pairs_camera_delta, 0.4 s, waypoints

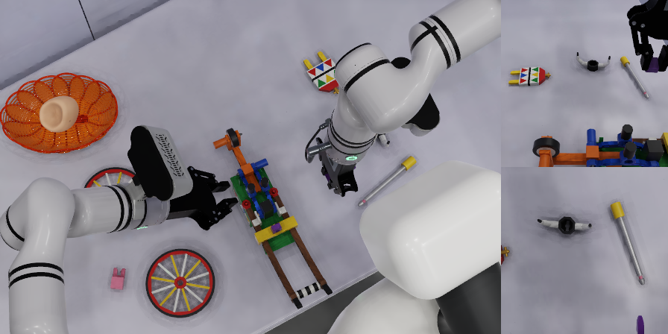R 116 14 1140, -4 31 95, 38 89 -27, 16. L -36 40 1143, 64 -5 77, 43 85 -30, 21. Camera 1205, 0 -33 -94

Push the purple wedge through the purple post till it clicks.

R: position x=-16 y=+44 z=-19 rotation rx=-6.1 ry=-11.8 rz=-39.6 grip=-16 | L: rotation rx=+0.1 ry=+0.0 rz=+0.0 grip=-1
